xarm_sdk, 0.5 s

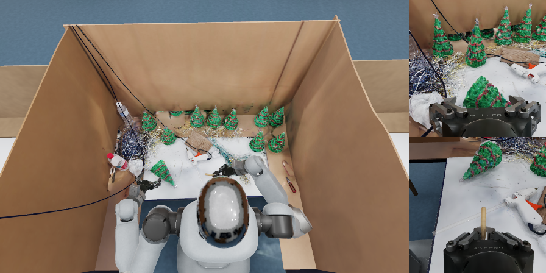R 312 4 71, 5 73 -69, 100 -7 0, 11. L 303 355 136, 79 -19 -59, -24 -97 -1, 102. Camera -93 37 1354, 46 1 -89, -1 -100 -2
right.set_servo_cartesian([312.5, 4.2, 71.4, -179.9, -46.7, 86.0])
right.set_gripper_position(92)
left.set_servo_cartesian([302.6, 355.1, 135.8, -178.7, -53.8, -14.9])
left.set_gripper_position(850)

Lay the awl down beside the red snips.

right.set_servo_cartesian([323.9, -2.1, 79.8, -178.1, -51.2, 77.6])
right.set_gripper_position(0)
